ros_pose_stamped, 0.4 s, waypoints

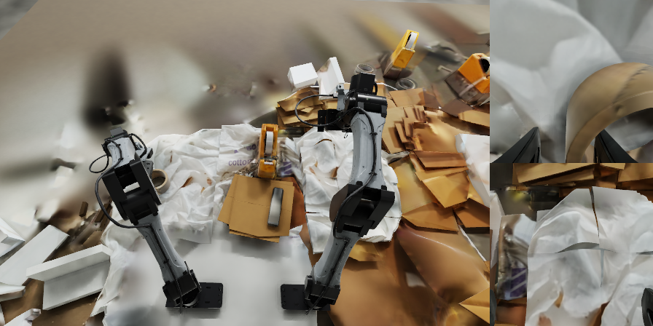R 489 -263 279, 52 -1 -85, -1 -100 1, 98. L 398 417 43, 7 -1 -100, -1 -100 0, 37. Camera -93 41 916, 55 -1 -83, 2 -100 2
right_pose: {position: {x: 0.4889, y: -0.2628, z: 0.2791}, orientation: {x: 0.962, y: -0.002, z: 0.273, w: 0.004}}
right_gripper: {position: 0.0982}
left_pose: {position: {x: 0.3980, y: 0.4174, z: 0.0432}, orientation: {x: 0.999, y: -0.007, z: 0.036, w: 0.003}}
left_gripper: {position: 0.0369}

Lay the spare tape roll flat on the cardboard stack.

right_pose: {position: {x: 0.4890, y: -0.2629, z: 0.2790}, orientation: {x: 0.962, y: -0.002, z: 0.273, w: 0.004}}
left_pose: {position: {x: 0.3936, y: 0.4146, z: 0.0357}, orientation: {x: 1.000, y: -0.002, z: 0.030, w: 0.005}}
left_gripper: {position: 0.0146}
